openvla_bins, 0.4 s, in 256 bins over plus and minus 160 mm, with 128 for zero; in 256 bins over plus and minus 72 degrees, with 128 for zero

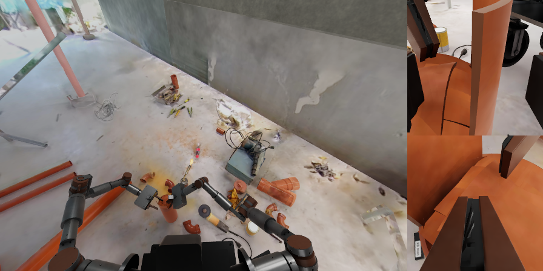R -242 463 1125, -75 55 37, -21 -72 66, 0. L -308 473 1114, 89 44 -10, -40 67 -62, 54. Camera 1486, 0 -69 -73

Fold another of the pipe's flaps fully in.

128 128 128 128 128 128 0 139 123 119 137 129 125 190
